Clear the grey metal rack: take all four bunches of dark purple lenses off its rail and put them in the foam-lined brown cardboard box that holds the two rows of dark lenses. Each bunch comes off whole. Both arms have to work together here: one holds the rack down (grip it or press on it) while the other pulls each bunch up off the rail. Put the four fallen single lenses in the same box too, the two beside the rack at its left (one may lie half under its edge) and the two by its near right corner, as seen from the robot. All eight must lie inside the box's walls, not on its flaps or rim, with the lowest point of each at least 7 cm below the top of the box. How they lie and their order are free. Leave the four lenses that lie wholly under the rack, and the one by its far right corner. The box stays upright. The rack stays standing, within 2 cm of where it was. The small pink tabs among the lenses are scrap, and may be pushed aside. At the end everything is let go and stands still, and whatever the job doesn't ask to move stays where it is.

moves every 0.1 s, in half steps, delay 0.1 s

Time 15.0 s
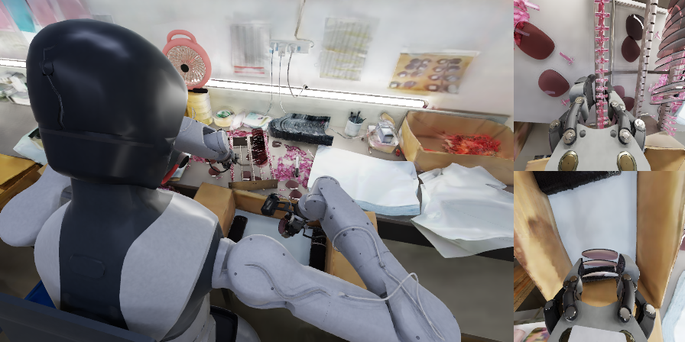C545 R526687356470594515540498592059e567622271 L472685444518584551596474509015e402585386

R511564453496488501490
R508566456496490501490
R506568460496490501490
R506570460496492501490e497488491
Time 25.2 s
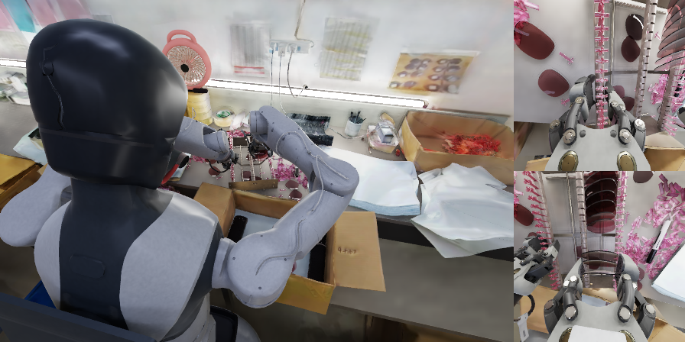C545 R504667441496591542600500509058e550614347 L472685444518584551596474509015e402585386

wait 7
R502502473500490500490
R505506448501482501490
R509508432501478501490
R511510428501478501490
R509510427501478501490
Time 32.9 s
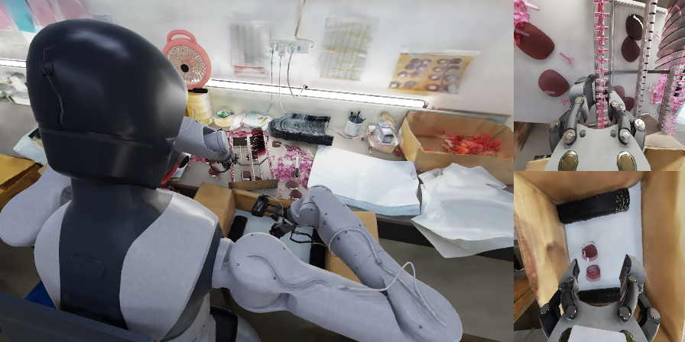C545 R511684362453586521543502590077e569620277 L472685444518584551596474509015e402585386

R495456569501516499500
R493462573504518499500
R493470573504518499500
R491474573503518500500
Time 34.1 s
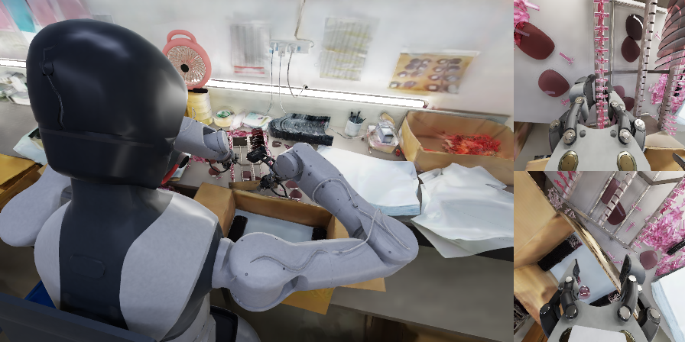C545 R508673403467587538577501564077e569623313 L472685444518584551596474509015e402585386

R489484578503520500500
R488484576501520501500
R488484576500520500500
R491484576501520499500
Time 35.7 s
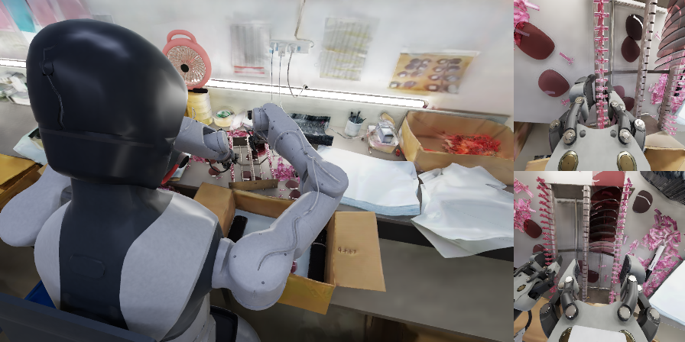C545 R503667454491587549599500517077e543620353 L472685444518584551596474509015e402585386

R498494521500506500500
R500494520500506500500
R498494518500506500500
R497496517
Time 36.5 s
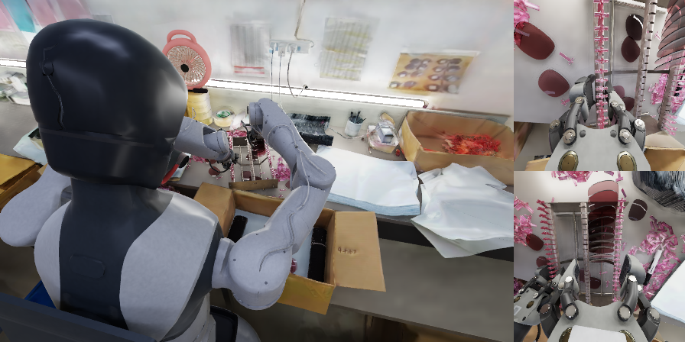C545 R502666460495587549599500511077e537619357 L472685444518584551596474509015e402585386

R501496501
R501496501
R501496501
R503498503
R503498503
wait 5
R501516513
R500534525
R498554527
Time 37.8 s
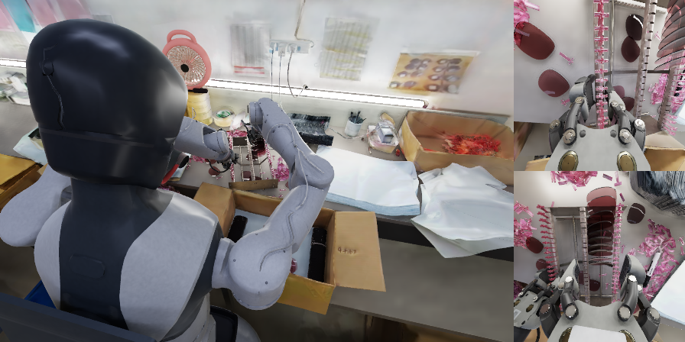C545 R503667462495586550599500510077e535619358 L472685444518584551596474509015e402585386

R495558524
R497554514
R496546507
R496528501499500501460
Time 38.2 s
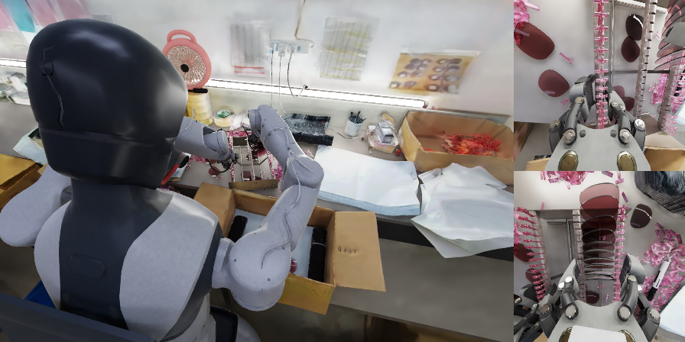C545 R503677467495586550599500510077e531623361 L472685444518584551596474509015e402585386

R496512499499500501460
R499502499500500500460
R501502499500500500460
R501504499500500500460
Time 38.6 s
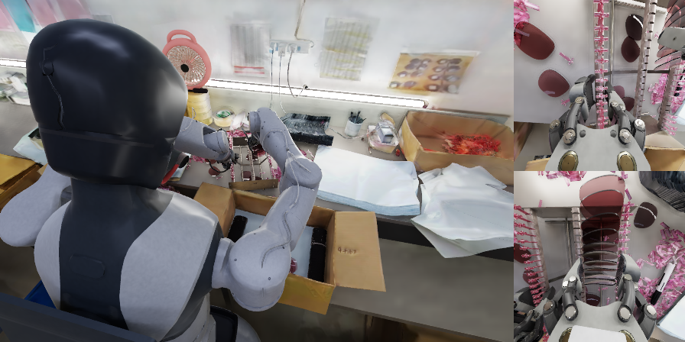C545 R502679467495586550599500510062e530624361 L472685444518584551596474509015e402585386

R501504499500502500460
R501486499
R501470499
R501454496
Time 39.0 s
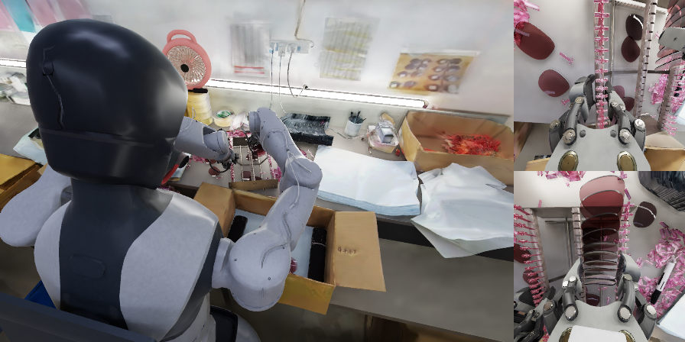C545 R502677467495587550600500510062e531623361 L473685444518584551596474509015e402585386

R500446492
R500452489
R500456489
R499474493
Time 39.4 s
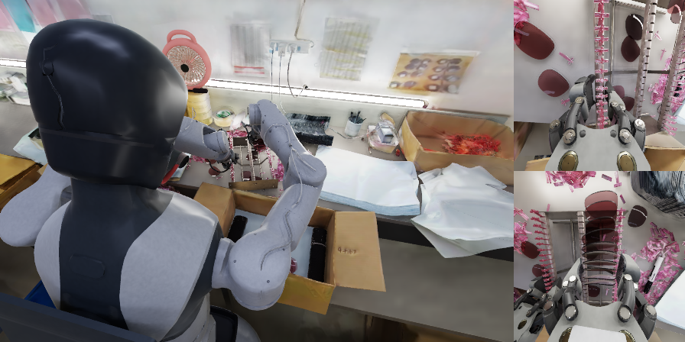C545 R503669465496587550600500510062e532620360 L472685444518584551596474509015e402585386

R499488499
hold
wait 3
R506500475499492501490
R513502451501484501490
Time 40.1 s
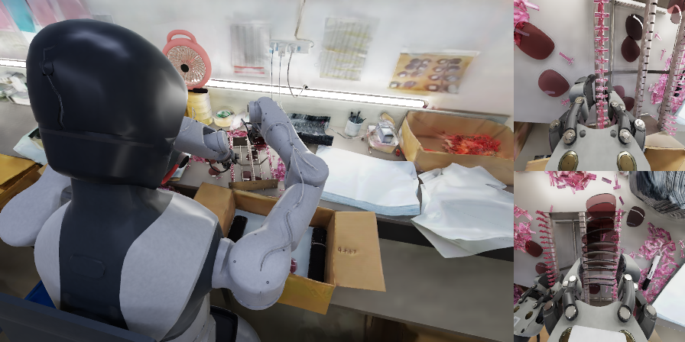C545 R502666463494587550599500512062e536619358 L472685444518584551596474509015e402585386

R523504435501480501490
R526504432501478501490
R528502431501478501490
R526504430503480503490
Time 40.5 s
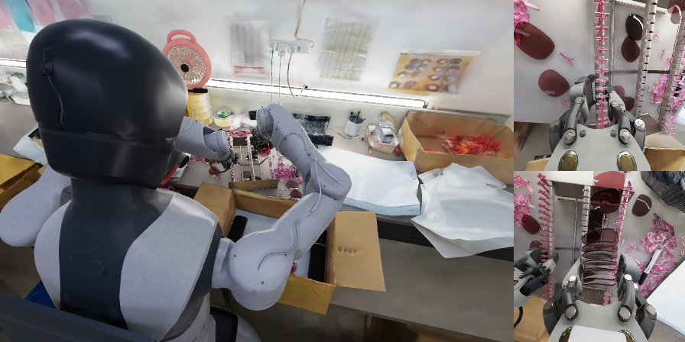C545 R506667450485586549596501528062e549621348 L472685444518584551596474509015e402585386

R526504430503480503490
R526504430503480500490
R526504432503480500490
R525504431503478503490
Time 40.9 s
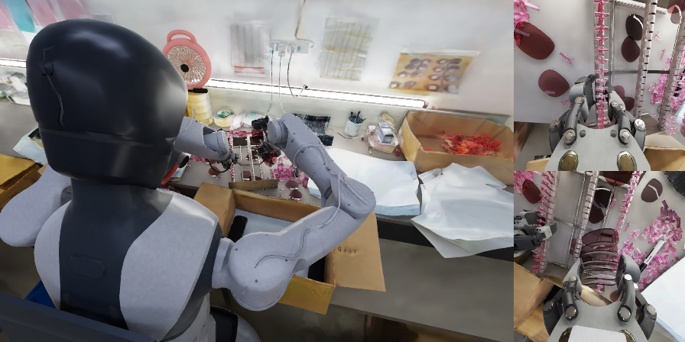C545 R510667437478585548591501540062e558622337 L472685444518584551596474509015e402585386

R526504430503480503490
R528502431501482501490
R525502431501480501490
R525502431504480501490
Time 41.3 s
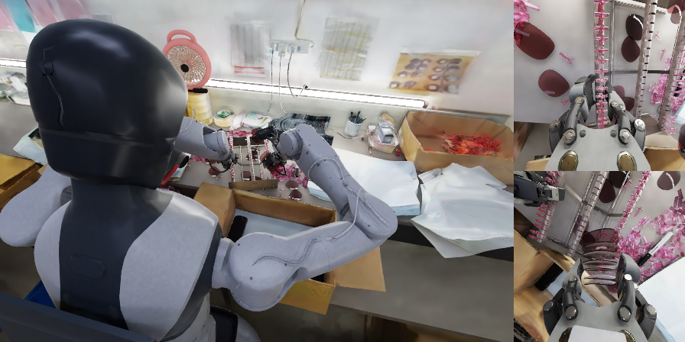C545 R515668422468584544583501556062e566623322 L472685444518584551596474509015e402585386

R525504431504480501490
R526504430501480501490
R526504432501480501490
R526502432501480501490
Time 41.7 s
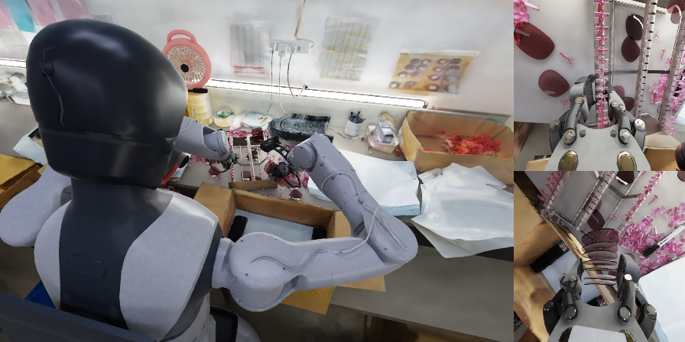C545 R519668410461583541574501567062e570623310 L472685444518584551596474509015e402585386

R525502431501482501490
R525502431501482501490
R525508431501480501490
R524510432501480501490
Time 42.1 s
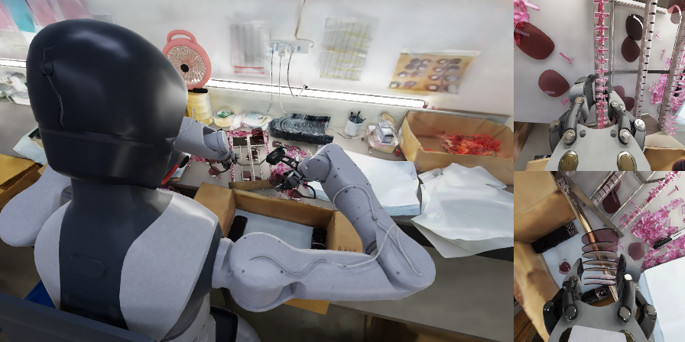C545 R523669396455582535562501578062e571622297 L472685444518584551596474509015e402585386

R524518432501482499490
R524526432501482499490
R521538435499480499490
R521544441497482497490
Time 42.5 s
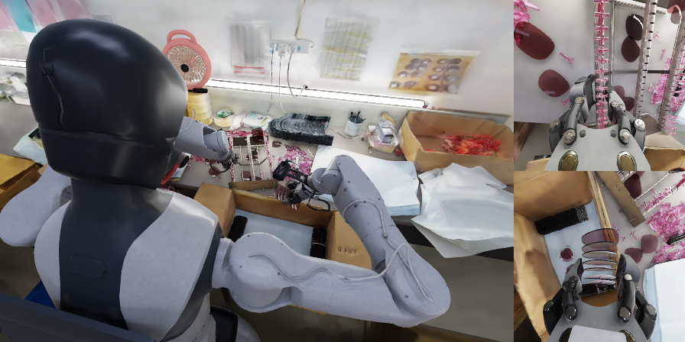C545 R528673381450582529548498588062e571621286 L472685444518584551596474509015e402585386

R516552448496484496490
R513558451494486494490
R508566459494486494490
R506570466494488494490
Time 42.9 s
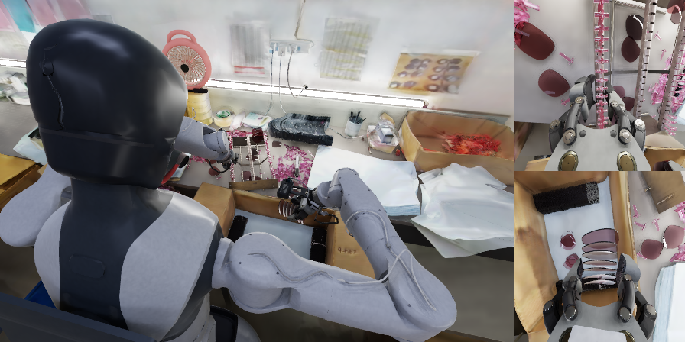C545 R531684372451584522538497593062e570620281 L472685444518584551596474509015e402585386

R503572472493490493490
R502574476493490493490
R500574480493490493490
R499576482493492493490
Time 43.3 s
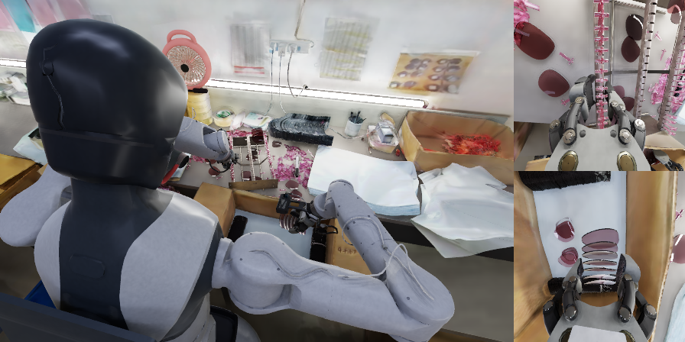C545 R533698368456588516531498595062e570621283 L472685444518584551596474509015e402585386

R499574482493492493490
R499570482494492494490
R497546489496496496490
R496538490
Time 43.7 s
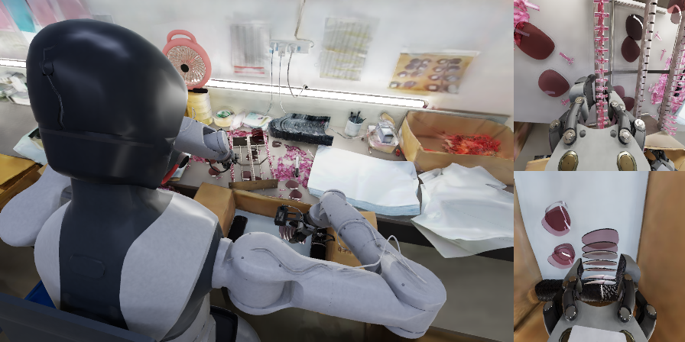C545 R533709366459590512527499596062e571623286 L472685444518584551596474509015e402585386

R497538494499498499490
R499540490496496499490
R497532491
R496518496
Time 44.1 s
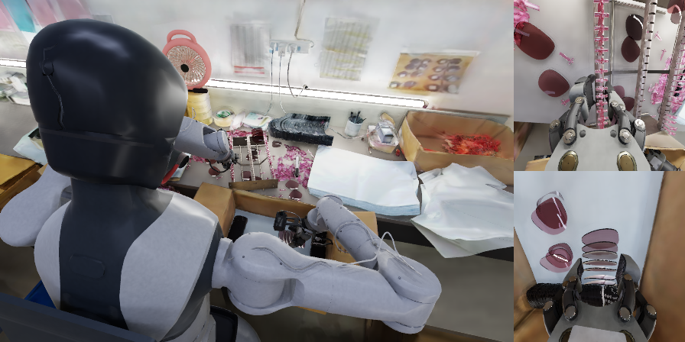C545 R534716365461591510525500597062e571624288 L472685444518584551596474509015e402585386

R496516496
R497518497
R499520496
R497518497
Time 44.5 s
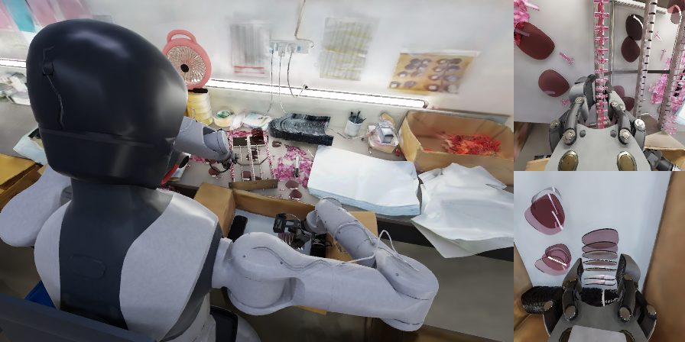C545 R534719365461591510525500597062e571625289 L472685444518584551596474509015e402585386

R497518497
R497518497
R497510497500500500516
R497504497500500500516
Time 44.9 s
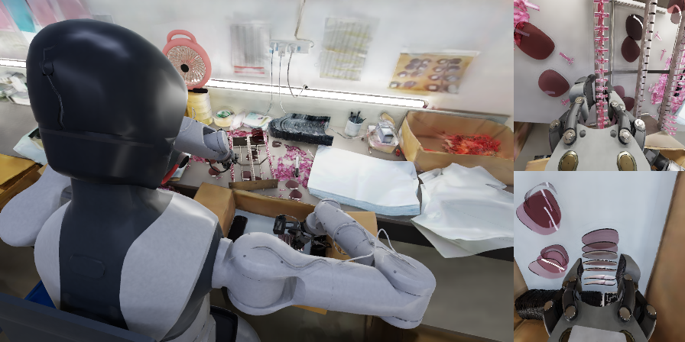C545 R534722365461591511526500597063e571626290 L472685444518584551596474509015e402585386

R496502496500498500514
R499502496
R497502497
R497502497
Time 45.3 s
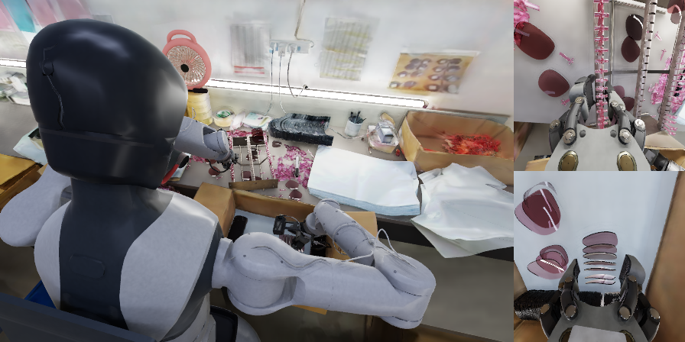C545 R533722365461591510525500597076e571625290 L472685444518584551596474509015e402585386

R497502497
R499502496
R499502496
R497502497
R497502497
R497502497
R497502497
R497502497
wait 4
R500476500
R501452499
R504432507503502500500
R506426509
R506412509506508500500
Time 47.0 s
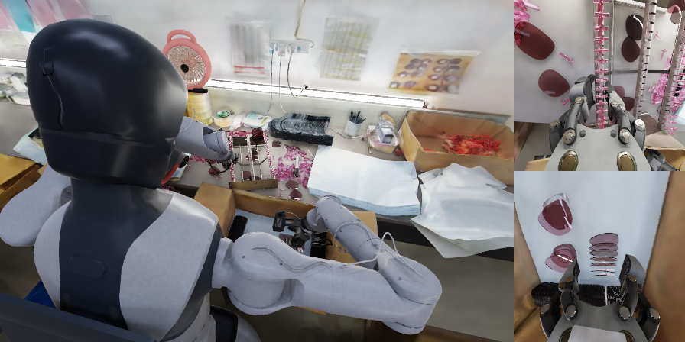C545 R532713364460591509525502597076e571623287 L472685444518584551596474509015e402585386

R506400509507514502500
R506392511508516503500
R505392514508518503500
R501404533510520502500
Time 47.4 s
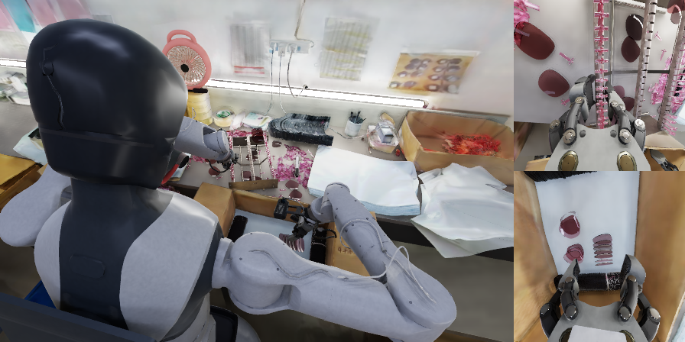C545 R532691365458590516536500593076e570620280 L472685444518584551596474509015e402585386

R495416549510522502500
R488436559508520503500
R485452565510518504500
R484466569508518503500
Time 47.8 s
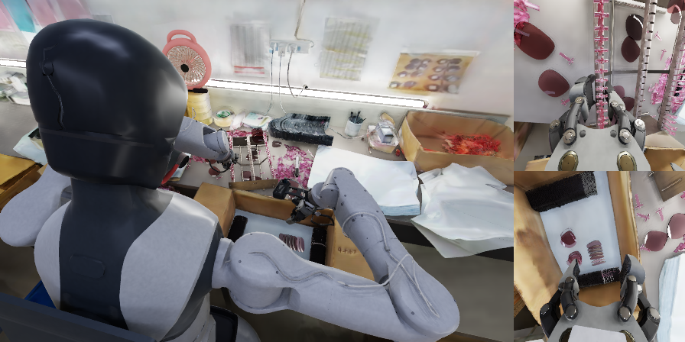C545 R530679375460587527550497587076e570620281 L472685444518584551596474509015e402585386

R482472570508518503500
R478478572507516504500
R479482573507516504500
R481484575507516504500
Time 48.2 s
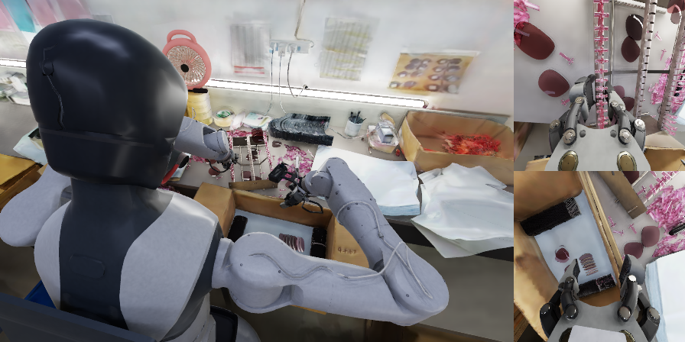C545 R526675389462585535561495579076e571622291 L472685444518584551596474509015e402585386

R479484573507516504500
R478484575507516504500
R478484575507514504500
R478484575507514504500
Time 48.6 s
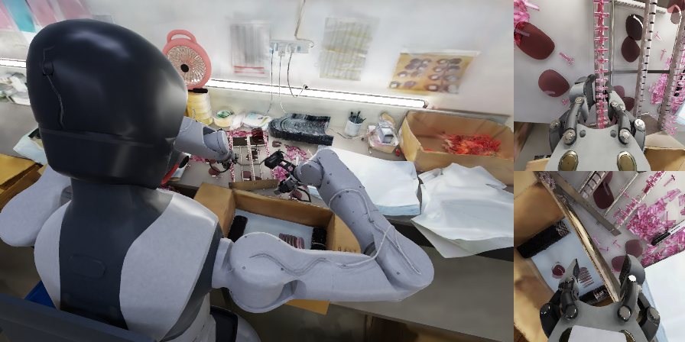C545 R522674403464583542570495571076e571624302 L472685444518584551596474509015e402585386

R479484576507516504500e489522558
R478484575507516504500e487524558
R475488572507516504500
R478488572507516504500
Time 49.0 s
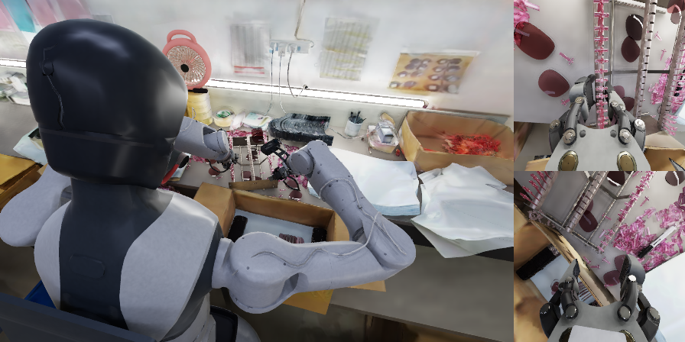C545 R519672417468580550579494561076e569627313 L472685444518584551596474509015e402585386

R476486573507516504500
R478484575507516504500
R475482575507516504500
R478484575506516506500
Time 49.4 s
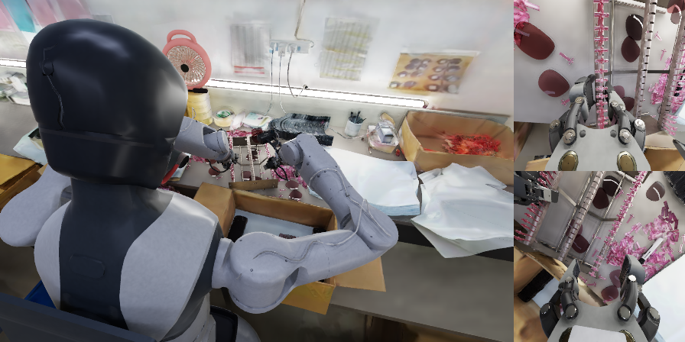C545 R515670431472578557586494551076e565629324 L472685444518584551596474509015e402585386

R476484573506516506500
R479486573507516504500
R476486573507516504500
R478488572507516504500
